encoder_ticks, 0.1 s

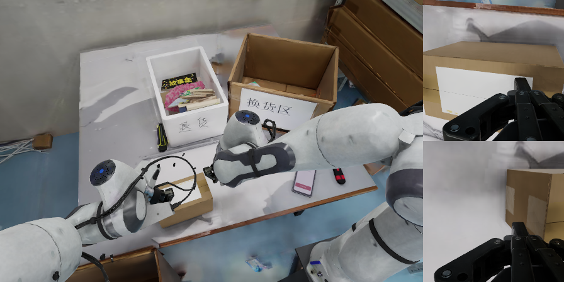R joints 24 0 15 -146 27 152 10, 361 -63 138, -2 25 -97, -7 97 25, 1. L joints -32 -17 -7 -163 -36 155 -11, 308 128 153, 3 -31 -95, -7 95 -32, 0. Camera -38 62 1032, 53 -15 -84, -27 -96 0
2321,2044,2222,383,2358,3778,2167,1,1690,1859,1974,195,1634,3807,1918,0

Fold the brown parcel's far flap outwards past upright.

2332,2088,2227,409,2373,3805,2159,0,1677,1891,1984,187,1602,3839,1955,0
